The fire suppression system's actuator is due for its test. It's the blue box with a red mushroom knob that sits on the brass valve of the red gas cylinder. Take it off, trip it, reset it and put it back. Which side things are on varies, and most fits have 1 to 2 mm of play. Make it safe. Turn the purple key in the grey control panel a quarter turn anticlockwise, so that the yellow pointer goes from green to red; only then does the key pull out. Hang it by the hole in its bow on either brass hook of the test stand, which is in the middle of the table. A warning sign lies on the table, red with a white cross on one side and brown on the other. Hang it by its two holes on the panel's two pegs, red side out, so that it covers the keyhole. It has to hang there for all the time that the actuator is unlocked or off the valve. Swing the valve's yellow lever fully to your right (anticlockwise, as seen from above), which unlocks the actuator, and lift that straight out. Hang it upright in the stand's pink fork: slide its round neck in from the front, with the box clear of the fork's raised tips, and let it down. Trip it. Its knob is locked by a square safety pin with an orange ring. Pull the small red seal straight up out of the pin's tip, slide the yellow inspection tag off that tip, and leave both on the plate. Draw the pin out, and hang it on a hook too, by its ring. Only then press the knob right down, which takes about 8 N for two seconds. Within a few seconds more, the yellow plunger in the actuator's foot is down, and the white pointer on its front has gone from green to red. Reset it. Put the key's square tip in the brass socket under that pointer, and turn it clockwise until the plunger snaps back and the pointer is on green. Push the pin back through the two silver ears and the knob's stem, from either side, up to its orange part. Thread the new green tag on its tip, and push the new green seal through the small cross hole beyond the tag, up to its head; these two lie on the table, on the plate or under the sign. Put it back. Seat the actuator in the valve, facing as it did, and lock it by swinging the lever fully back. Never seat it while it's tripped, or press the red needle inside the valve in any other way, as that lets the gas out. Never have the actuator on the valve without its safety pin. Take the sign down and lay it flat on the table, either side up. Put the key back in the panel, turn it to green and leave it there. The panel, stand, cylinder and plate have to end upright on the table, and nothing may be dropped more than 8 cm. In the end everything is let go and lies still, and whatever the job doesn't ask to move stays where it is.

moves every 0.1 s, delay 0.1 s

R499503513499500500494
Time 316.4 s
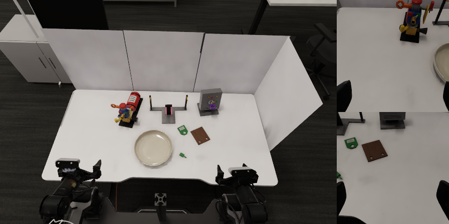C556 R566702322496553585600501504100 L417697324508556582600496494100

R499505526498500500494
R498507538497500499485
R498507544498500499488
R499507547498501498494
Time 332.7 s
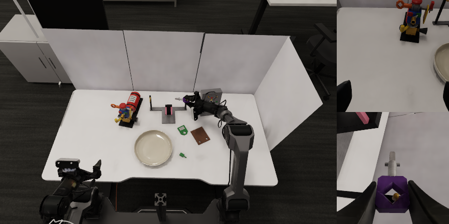C556 R525723425427534559485408535032 L417697324508556582600496494100

R500500499500499500519
R500500499500499500519
R500500499500500500513
hold
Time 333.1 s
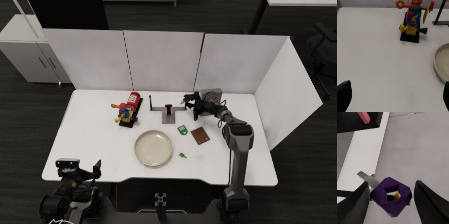C556 R525724425427534559485408535049 L417697324508556582600496494100

hold
hold
hold
hold
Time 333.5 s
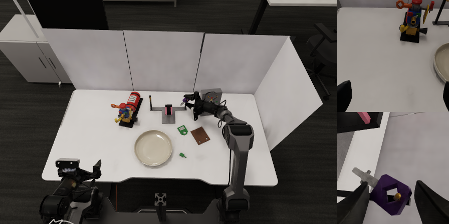C556 R525724425427534559485408535050 L417697324508556582600496494100

hold
hold
hold
hold
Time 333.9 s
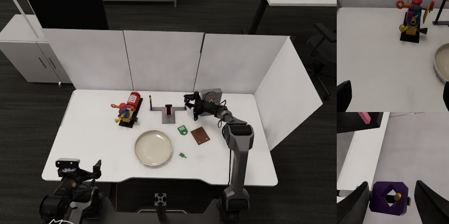C556 R525724425427534559485408535050 L417697324508556582600496494100

hold
hold
hold
hold
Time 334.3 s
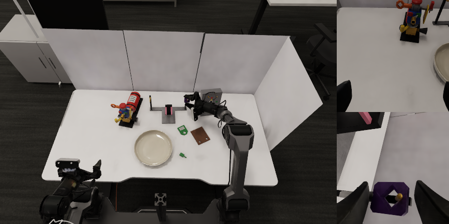C556 R525724425427535559485408535050 L417697324508556582600496494100

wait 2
R509496495
R517493489
R524493484498504500500
R526494480495507500500
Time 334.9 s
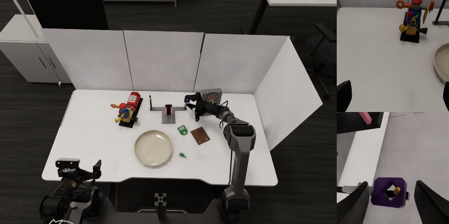C556 R528723423427534559486408536050 L417697324508556582600496494100

R522503475489516500513
R519511472483524500513
R517519473479531500516
R514523474477533501510
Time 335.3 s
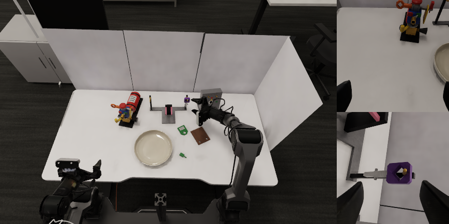C556 R535722413438542567493413548064 L417697324508556582600496494100

R513524475476533502514
R514524475476534503509
R515523474476534505513
R515523472476534506509
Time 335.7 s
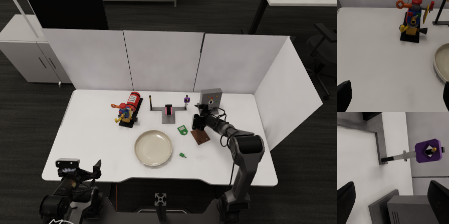C556 R538729404462558572516427567082 L417697324508556582600496494100

R516522471475533507511
R515522470474532507507
R515521470473531508500
R514520469473530509500
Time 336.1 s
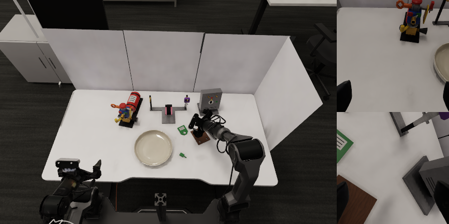C556 R543735395482574565547448571094 L417697324508556582600496494100

R514519469473529510500
R513516471473528511500
R512513473474527512500
R512512474474526513500
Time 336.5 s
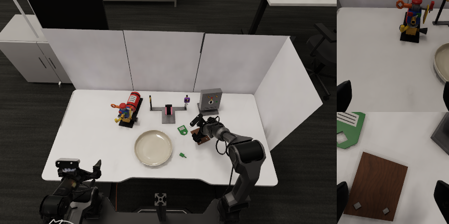C556 R547741385491589546574475562094 L417697324508556582600496494100

R510510478478522512500
R508509481481518510500
R504507488487511506500
R502506493492505503500
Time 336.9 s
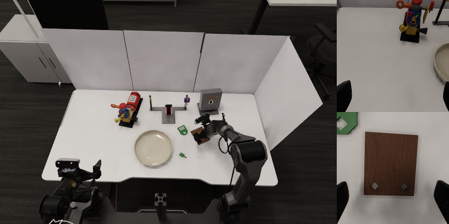C556 R550742378488595529589497545094 L417697324508556582600496494100

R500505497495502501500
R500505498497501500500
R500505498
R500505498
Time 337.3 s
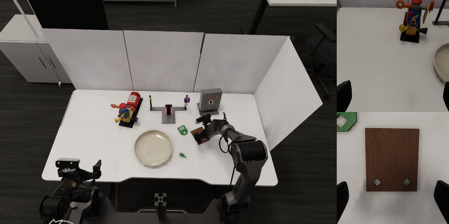C556 R550742377487596526591500542094 L417697324508556582600496494100

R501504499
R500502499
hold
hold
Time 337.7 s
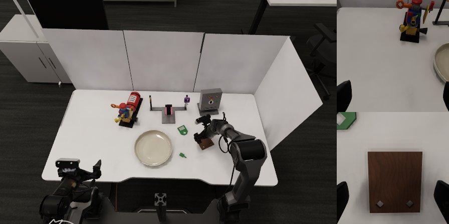C556 R550743377487596524591501542094 L417697324508556582600496494100

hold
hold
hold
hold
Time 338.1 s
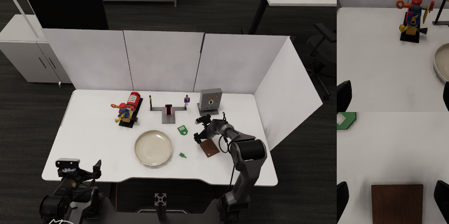C556 R550743377487596524591501542094 L417697324508556582600496494100

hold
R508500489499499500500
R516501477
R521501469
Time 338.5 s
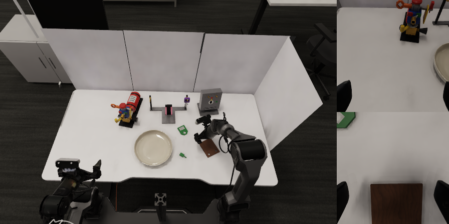C556 R551744376488596523591501542094 L417697324508556582600496494100

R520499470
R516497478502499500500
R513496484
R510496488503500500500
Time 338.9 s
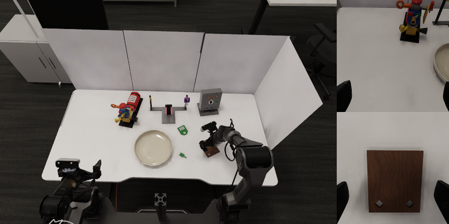C556 R557744366488597521590502543094 L417697324508556582600496494100

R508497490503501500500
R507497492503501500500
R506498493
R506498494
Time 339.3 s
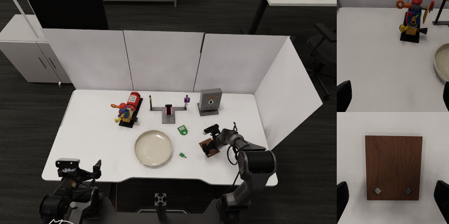C556 R559744362488597521590502544094 L417697324508556582600496494100

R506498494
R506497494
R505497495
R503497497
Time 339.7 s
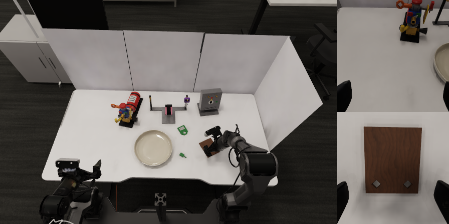C556 R561744359488597521590502544094 L417697324508556582600496494100

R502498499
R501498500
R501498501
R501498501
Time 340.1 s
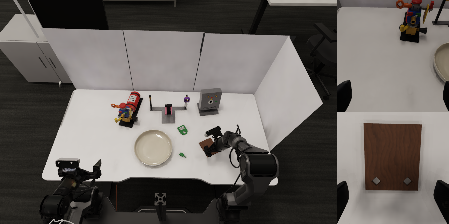C556 R561744359488597521590502544094 L417697324508556582600496494100

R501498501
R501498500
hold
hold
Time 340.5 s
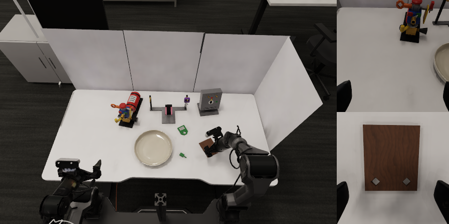C556 R561743359488597523590501543094 L417697324508556582600496494100

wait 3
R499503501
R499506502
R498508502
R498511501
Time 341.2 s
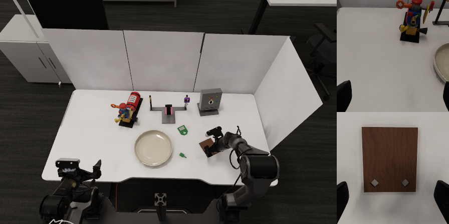C556 R561743360488596525590500543094 L417697324508556582600496494100

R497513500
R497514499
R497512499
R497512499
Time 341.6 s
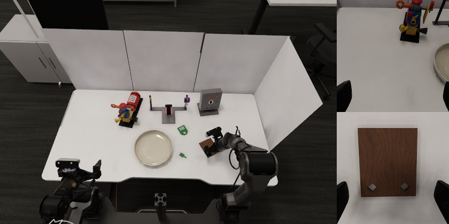C556 R562746360488596525591500542094 L417697324508556582600496494100

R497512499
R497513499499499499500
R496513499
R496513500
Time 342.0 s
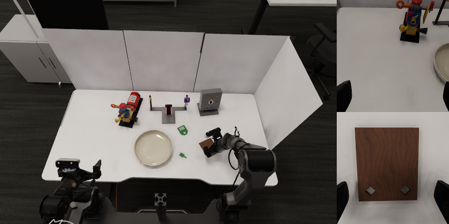C556 R562748361489596526591499542094 L417697324508556582600496494100

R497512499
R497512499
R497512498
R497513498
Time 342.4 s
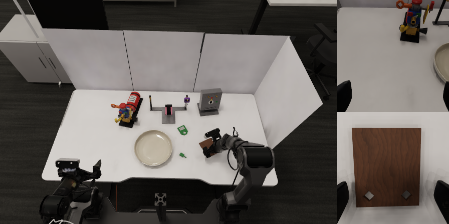C556 R561751361489596526591499542094 L417697324508556582600496494100

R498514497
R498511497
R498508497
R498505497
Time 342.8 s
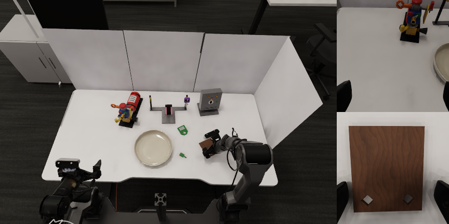C556 R561753361489596526591499542094 L417697324508556582600496494100

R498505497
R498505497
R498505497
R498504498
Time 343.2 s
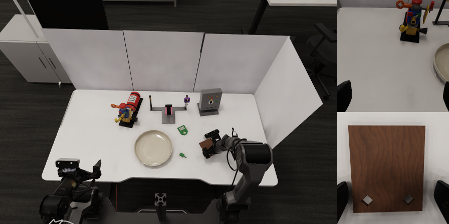C556 R561754361489596526591499542094 L417697324508556582600496494100

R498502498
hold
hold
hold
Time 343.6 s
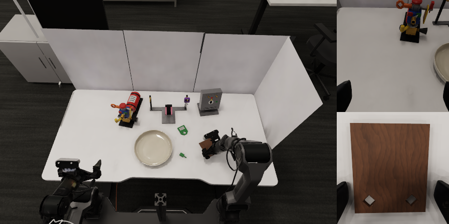C556 R561754361489596525590499543094 L417697324508556582600496494100

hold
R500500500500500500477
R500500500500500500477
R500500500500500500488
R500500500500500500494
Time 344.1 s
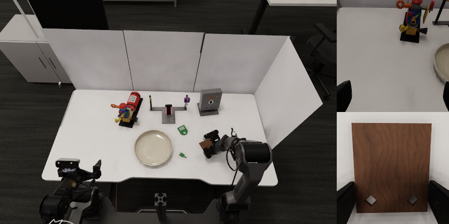C556 R561754361489596525590500543078 L417697324508556582600496494100

R500500500500500500494
R500500500500500500495
R500500500500500500505
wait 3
R499490500 L510499505503509499500
R498480499501499500500 L520497510507518499500
R488471496507492498500 L531495515511527499500
R477465495513485495500 L537493517515532500500
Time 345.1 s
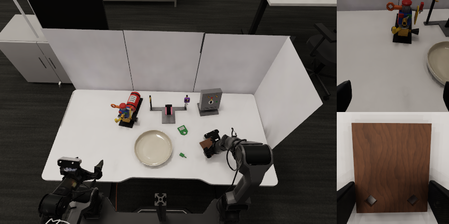C556 R560752361489596526590499543078 L421697326518554582598495482100

R467465491520478494500 L542492517518533502500
R463466491524475494500 L544492516520533503500
R461465492527472496500 L546491515522531505500
R460464493528472499500 L549491513524530507500
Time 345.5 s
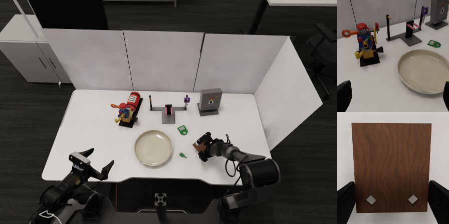C556 R550742357487591540576483562078 L434695330548539579585503447100

R460463493529471501500 L551490510526527509500
R460462493529471503500 L552490507528526510500
R459460492529470504500 L552489503530525511500
R458458490528470506500 L552489500530524511500
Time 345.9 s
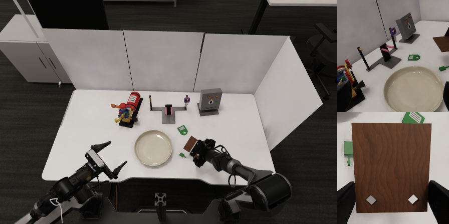C556 R538733353472577558553462576078 L450694333568524569564527428100

R457456488527469508500 L550488496530524511500
R457455486526469509500 L549488494530525511500
R457453483526469510500 L545487494528525510500
R470466488518479508500 L532492493519520507500
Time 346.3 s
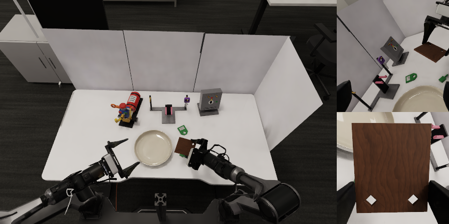C556 R525721350447557563530443577078 L465690333581513557540558429100

R471465487517479508500 L533493490517523508500
R469460485518476509500 L535491490518527508500
R464451481522471511500 L536488493520529508500
R464447482522470512500 L529488494518527506500
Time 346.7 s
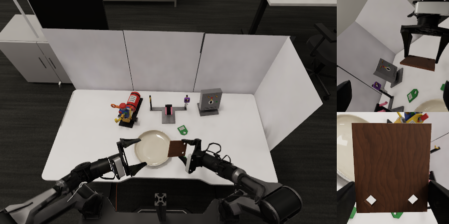C556 R514712345428541555514431571078 L476689332592512538516576437100

R466446482521470512500 L522490494515523504500
R473456486516476510500 L512494496509515502500
R479466488512480508500 L506496498505508500500
R488479494507489505500 L503497499502503500500
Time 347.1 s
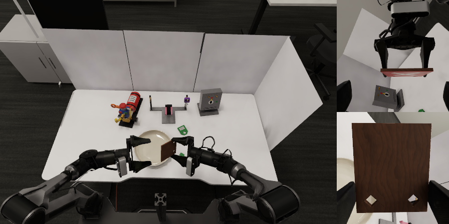C556 R504698340409522536503418557078 L482687330598512518499585448100

R495487499504495503500 L502497501
R499492502502498502500 L501497501
R499494503 L501498502
R499494503 L501499501
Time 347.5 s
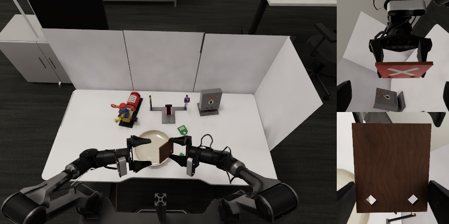C556 R502695338407519530501416554078 L483686330598512517498586449100

R499494504
R500495503
R500497502
hold
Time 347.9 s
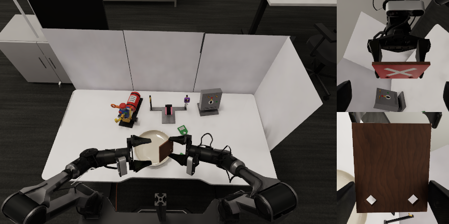C556 R502694339406517530501415553078 L483686330598512517498586449100

hold
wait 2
L507501501
L515502501500500499500
L519503503500500499495
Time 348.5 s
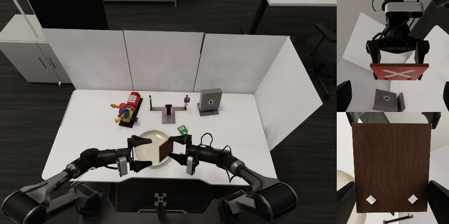C556 R502693339406517530501415553078 L484686330598512515498586448100

L517503505501499499495
L513502505
L511502504
L509500503
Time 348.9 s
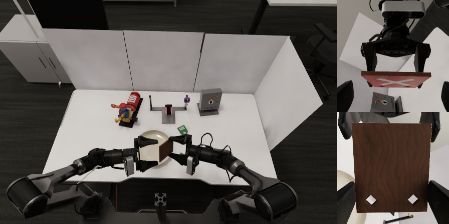C556 R502693339406517530501415553078 L490688330598511515498585447095

L509501503
L506501503
L506501503
L507500503
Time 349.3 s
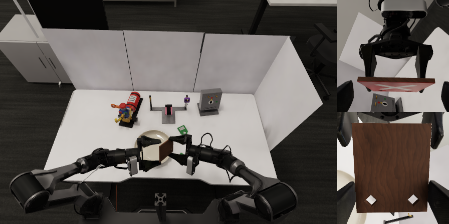C556 R502693339406517530501415553078 L492688331598511515499585447095

L507500502
L504500502
L502501502
hold
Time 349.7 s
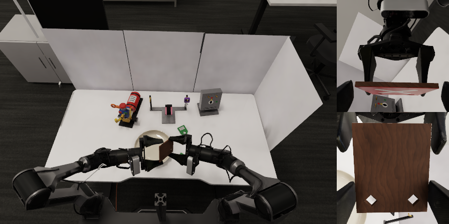C556 R502693339406517530501415553078 L494688331598511515499585447095

hold
hold
hold
L500499500501500500476
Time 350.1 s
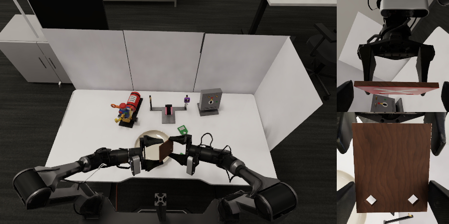C556 R502693339406517530501415553078 L494688331598511515498585448095

L500499500500500500476
L500500500500500500488
L499500500500500500495
L499500500500500500495
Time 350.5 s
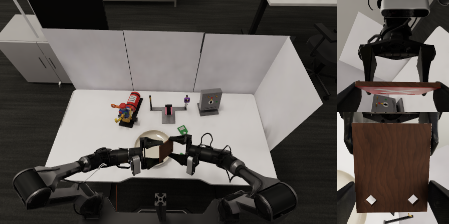C556 R502693339406517530501415553078 L495688331598511516499585448077

L500500500500500500495
L500500500500500500505
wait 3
R500500500500500500517 L491500504492495497500
R500500500500500500517 L483499509484491493500
R500500500500500500511 L473498513475486488500
L467496515470484484500
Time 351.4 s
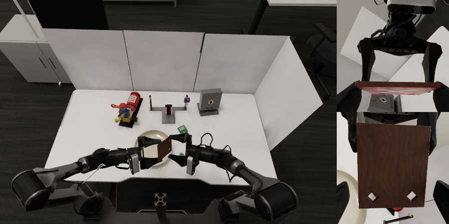C556 R502693339406517530501415553093 L492688333597510521504580440077

R511498497 L464492515468483480500
R522497494 L464490515469483477500
R530493491497501501500 L465490516470484475500
R532492488495502503500 L465491517471484474500
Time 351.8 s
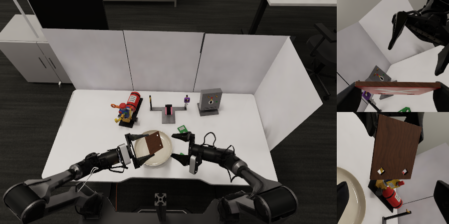C556 R506692340407517532503416553094 L481687340592503538531552421077

R525486495486505509500 L467491520472484473500
R518481502478509515500 L468492521473484472500
R510478509472510520500 L470494525473485471500
R505477514470511523500 L471495528473485471500
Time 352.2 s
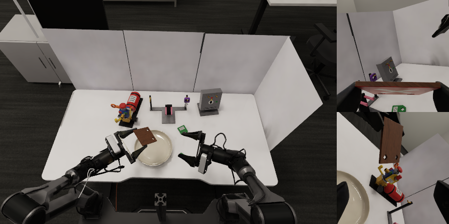C556 R514687340407511536516426565094 L471685347582494556556513419077

R502478519470511524500 L475499532473486472500
R501479521470511525500 L479503534472486472500
R499484524469510524500 L483507539471486473500
R498488528468509524500 L485508542471486473500
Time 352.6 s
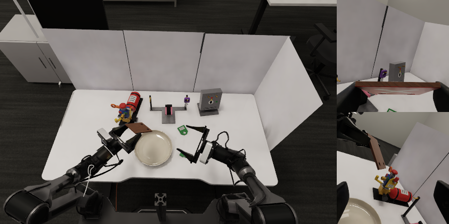C556 R514679345410498544541458581094 L463685358569492572567470432077

R495493530467508523500 L490511543471486474500
R493497532467508523500 L493515542471487474500
R490503533466507522500 L498514539472487473500
R488505534466507522500 L501514537472488473500
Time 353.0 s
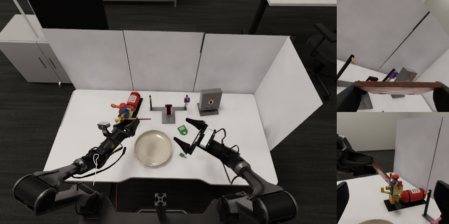C556 R512677354416491553553502585094 L461689372555502583562433460077

R484509535466506521500 L507511532473489471500
R481512535466506521500 L511509528474491470500
R478515535466507521500 L515504522477492468500
R476517535467508521500 L517500517479493467500
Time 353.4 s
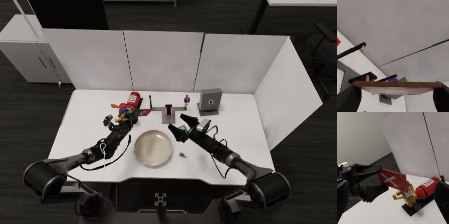C556 R507679365422491562552546572094 L463693382546513588540408493077

R475518535467509521500 L516497511484495472500
R476518534467509521500 L513495507488496477500
R477518529468510522500 L508496504494498486500
R477517526469510523500 L505497502498500493500
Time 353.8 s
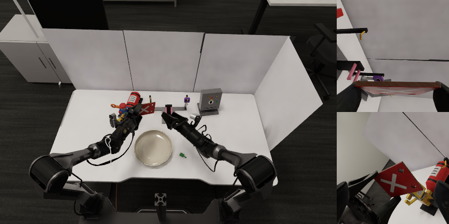C556 R499684376430496572541580545094 L468693386545516588510401513077

R478517519470511524500 L502498501
R479516514470511525500 L502498500
R481515505471511525500 L502497500
R482515499472510525500 L501498501
